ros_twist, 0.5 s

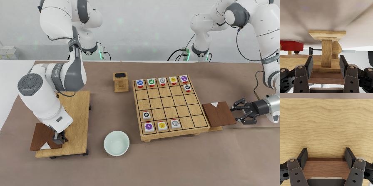R 729 -365 127, -1 -1 -100, 99 11 -1, 71. L 605 425 68, 13 -92 -37, 99 15 -3, 51. Camera 1052 -54 873, -59 1 -81, 0 100 2

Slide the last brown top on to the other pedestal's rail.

right_twist: {linear: {x: 0.001, y: 0.000, z: 0.000}, angular: {x: 0.00, y: 0.00, z: 0.00}}
right_gripper: {position: 0.070}
left_twist: {linear: {x: 0.000, y: 0.000, z: 0.000}, angular: {x: 0.00, y: 0.00, z: 0.00}}
left_gripper: {position: 0.051}
